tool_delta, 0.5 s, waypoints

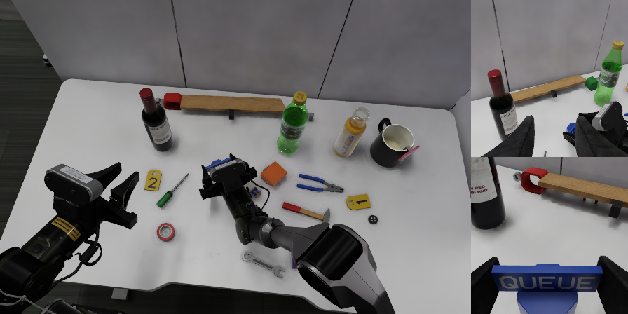R -43 858 421, -39 34 86, 91 0 41, 70. L -194 595 272, 44 33 84, 89 0 -46, 32. Camera 938, 0 89 46, 100 0 0

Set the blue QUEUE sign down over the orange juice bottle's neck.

R505501497500500500489 L500500500500500500501
